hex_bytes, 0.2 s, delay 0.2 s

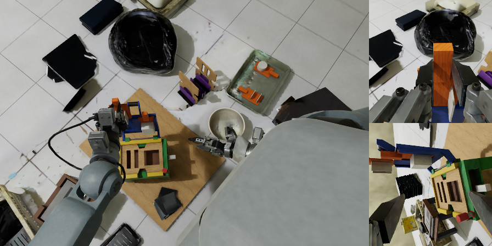R 35 897 219, -87 40 27, 39 91 -12, 78. L -228 768 319, -7 47 88, 100 0 8, 20. Camera 1200, 0 95 31, 100 0 0

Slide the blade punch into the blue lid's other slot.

8008008008008008003AF7BA801818800800800FFF
